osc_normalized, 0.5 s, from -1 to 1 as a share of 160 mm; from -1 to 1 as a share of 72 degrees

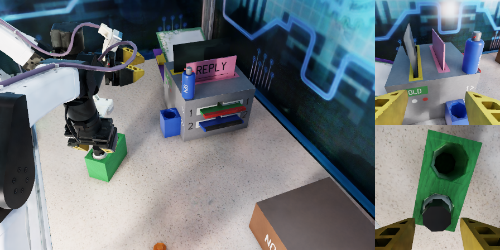R 191 44 101, 10 18 -98, 88 -48 0, 44. L 355 200 201, 95 -31 -9, -31 -95 0, 57. Camera 160 -514 658, 32 67 -67, 91 -41 3

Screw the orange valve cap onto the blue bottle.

[0.039, -0.086, 0.072, -0.014, -0.005, 0.035, 0.06, 0.000, 0.000, 0.000, 0.000, 0.000, 0.000, -0.24]
